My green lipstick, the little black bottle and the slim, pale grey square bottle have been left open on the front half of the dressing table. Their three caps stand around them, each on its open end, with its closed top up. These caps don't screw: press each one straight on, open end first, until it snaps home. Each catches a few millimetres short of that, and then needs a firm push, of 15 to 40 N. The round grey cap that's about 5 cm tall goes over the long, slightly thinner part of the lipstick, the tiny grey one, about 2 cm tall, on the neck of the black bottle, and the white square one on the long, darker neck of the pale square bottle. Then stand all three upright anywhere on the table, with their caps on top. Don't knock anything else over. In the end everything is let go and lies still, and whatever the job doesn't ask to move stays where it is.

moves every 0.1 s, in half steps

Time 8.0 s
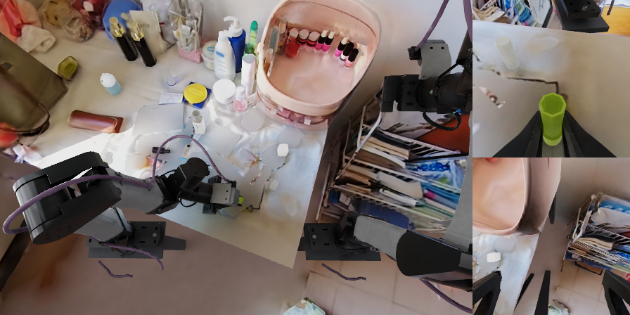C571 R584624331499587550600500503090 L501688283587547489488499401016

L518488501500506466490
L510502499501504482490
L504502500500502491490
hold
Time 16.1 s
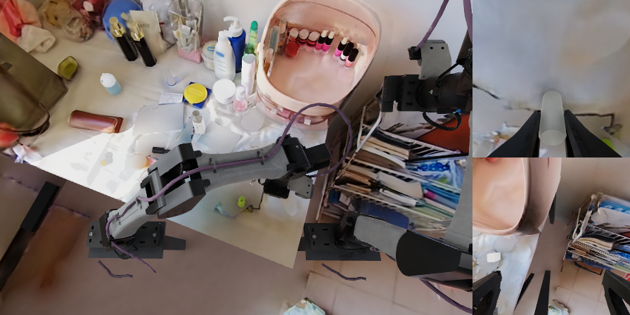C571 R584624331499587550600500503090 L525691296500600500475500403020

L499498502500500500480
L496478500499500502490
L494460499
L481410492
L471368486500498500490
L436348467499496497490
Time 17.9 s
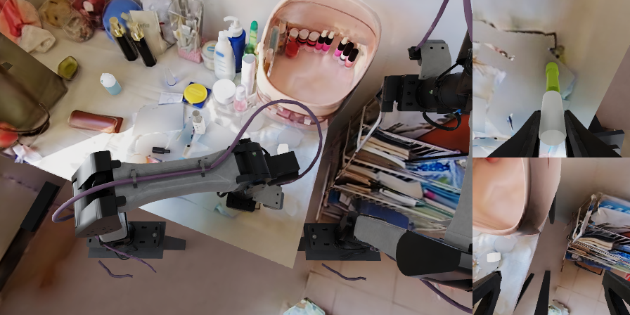C571 R584624331499587550600500503090 L500671283496600499484499401020

L503480499502500492490
L502480501502500492490
L500484500501500494490
L500492500
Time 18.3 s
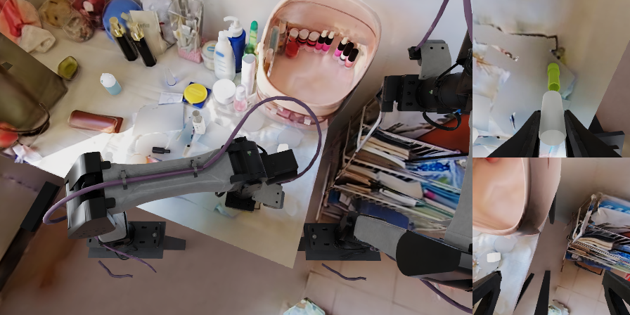C571 R584624331499587550600500503090 L501668283500600500484500401020

hold
L500506500
L500506500
L500506500
L500504500
L500504500
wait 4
L502516496
L503526495
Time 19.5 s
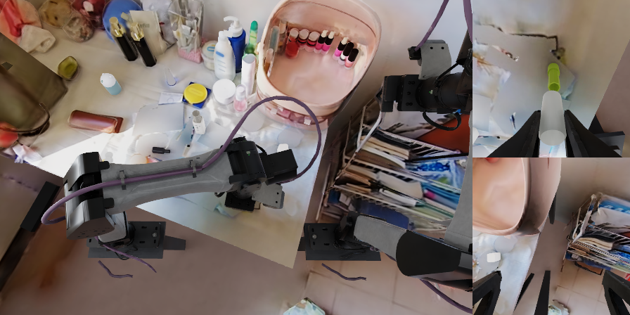C571 R584624331499587550600500503090 L501668283500600500484500401020

L503534495
L505536496
L506540497
L506542497
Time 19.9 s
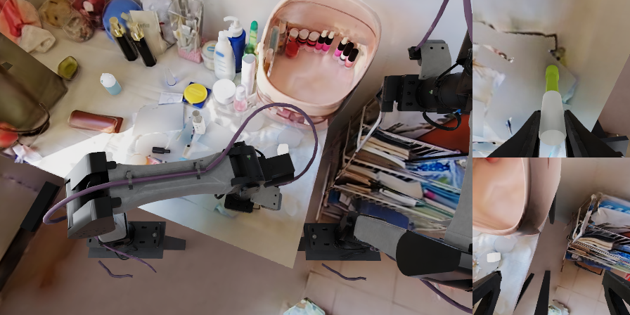C571 R584624331499587550600500503090 L500673283499600500484500401020

L508548498
L510550499
L510548499
L508546498
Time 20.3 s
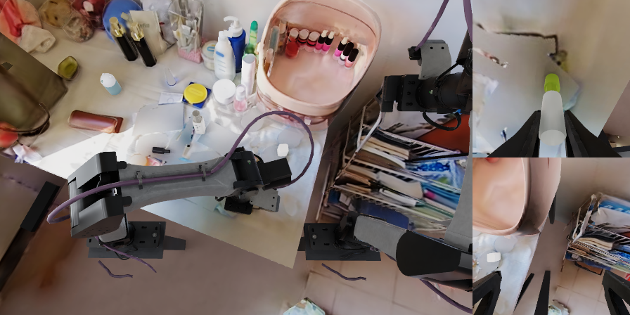C571 R584624331499587550600500503090 L500680283499600500484500401020

L508542498
L508540498
L506542497
L505546496
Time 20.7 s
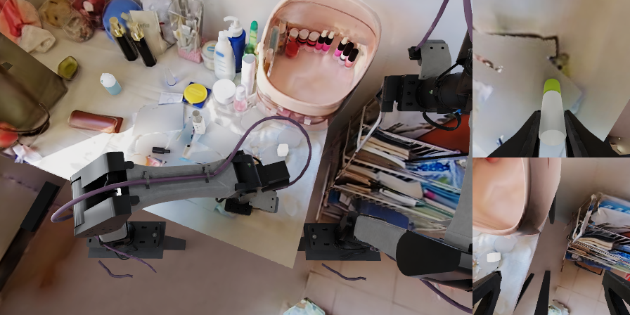C571 R584624331499587550600500503090 L500684283500600500484500401020

L497550494
L492556493
L490550493
L490552493
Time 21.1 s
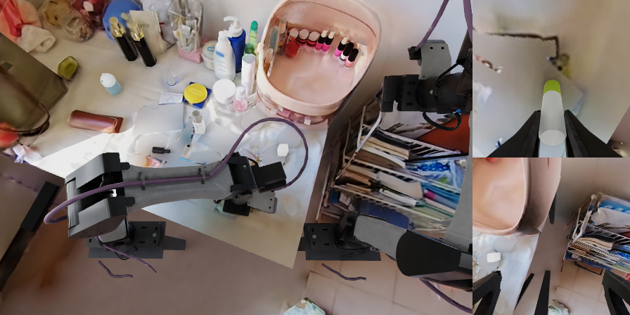C571 R584624331499587550600500503090 L499684283502600501484501401020

L492552493499500506490
L492552493498500508490
L497538494498500508490
L500524496498500508490
L505514496498500508490
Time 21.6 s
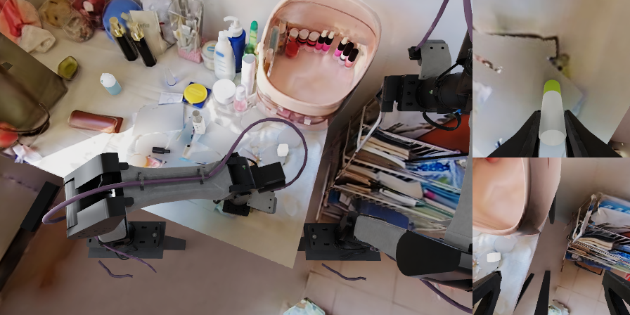C571 R584624331499587550600500503090 L499684283502600501484501401020

L508502498498500508490
L508502498499500506490
L506504497
L506504497
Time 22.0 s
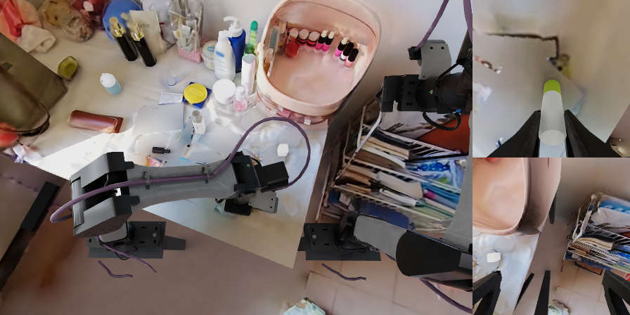C571 R584624331499587550600500503090 L500684283500600500484500401020

L508504498
L508504498
L508504498
L508504498
L505504498
L504504497
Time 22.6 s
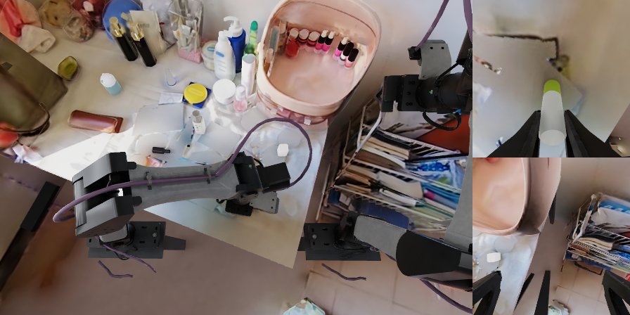C571 R584624331499587550600500503090 L500684283499600501484500401020

L503504499
L503504499
L503504499
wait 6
L501504498498500499527
L501504498498500499527
L501502498498500499523
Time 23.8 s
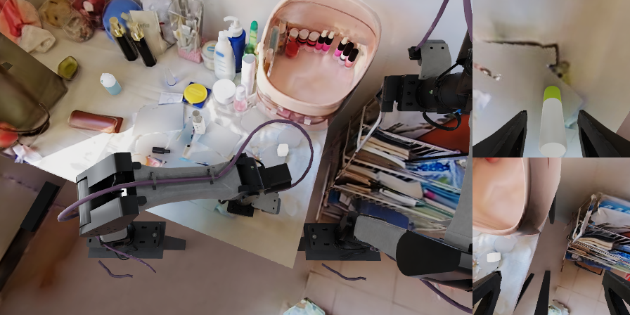C571 R584624331499587550600500503090 L502686282500600500483500401046

L495492502
L492488502
L492488502
L492490502
L490470501
L491452500
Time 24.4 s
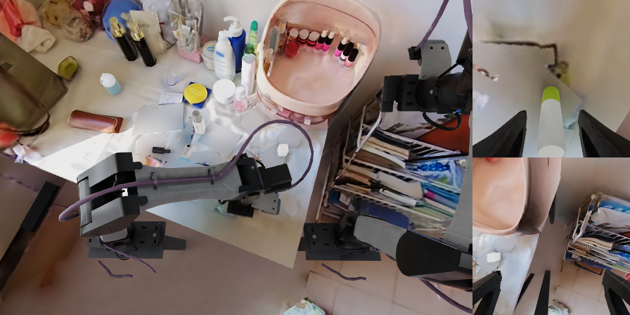C571 R584624331499587550600500503090 L501686282499600500483499401046

L483424518
L479402539501502498500
L454404584501504498509
L428414620502508501509
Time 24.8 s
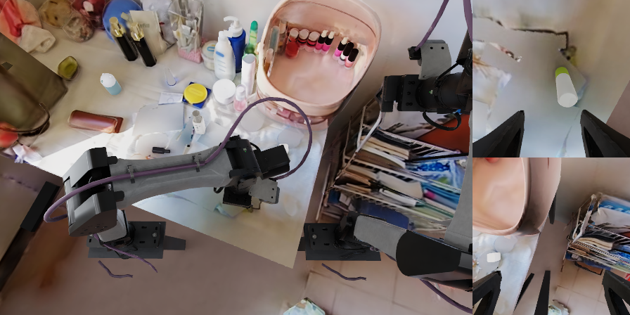C571 R584624331499587550600500503090 L498674290501600500485500401053

L405436642501512503505
L400450646501516503500
L404456643501520503500
L408458644502522501500
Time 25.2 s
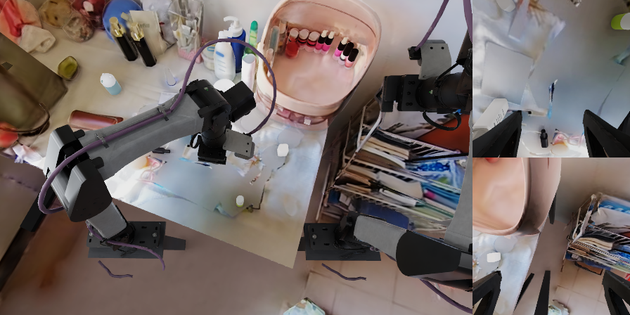C571 R584624331499587550600500503090 L482665315501600500488501401055

L415466640501522503500
L415482636499522506500
L425496612495520509500
L436502593494518506500
